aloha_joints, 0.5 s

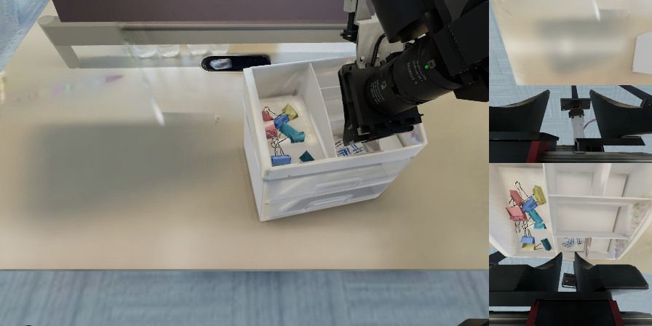R joints 26 88 90 -65 7 12, 305 -179 217, 45 8 -89, 20 -98 1, 26. L joints 11 85 111 -88 6 10, 269 352 312, 47 -1 -88, -1 -100 1, 87. Camera 53 -4 550, 52 -1 -85, -1 -100 0
[0.195, 1.484, 1.937, -1.543, 0.103, 0.174, 1.00, 0.446, 1.540, 1.569, -1.141, 0.114, 0.209, 0.30]

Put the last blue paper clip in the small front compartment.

[0.195, 1.484, 1.937, -1.543, 0.103, 0.174, 1.00, 0.517, 1.658, 1.960, -1.380, 0.168, 0.301, 0.46]
